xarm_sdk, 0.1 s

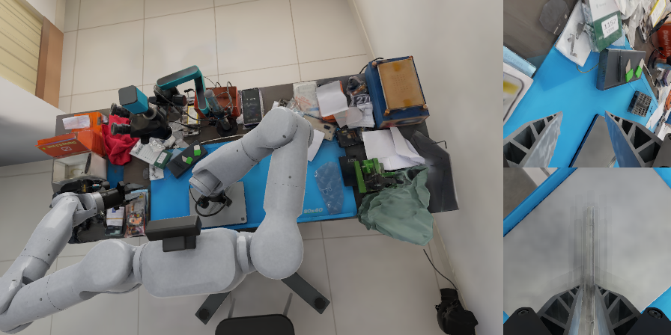R 201 28 49, -11 12 -99, 68 73 1, 8. L 265 319 101, 30 -61 -74, 47 -58 67, 39. Camera 15 -232 1143, 26 10 -96, -11 -98 -14
right.set_servo_cartesian([201.4, 27.7, 48.6, 179.2, -9.4, 137.1])
right.set_gripper_position(85)
left.set_servo_cartesian([264.5, 319.4, 100.9, 137.9, 6.6, 33.2])
left.set_gripper_position(405)

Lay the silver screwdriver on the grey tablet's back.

right.set_servo_cartesian([181.5, 25.3, 44.4, 180.1, -8.0, 139.6])
right.set_gripper_position(17)
left.set_servo_cartesian([264.5, 319.3, 100.9, 137.9, 6.6, 33.2])
left.set_gripper_position(404)
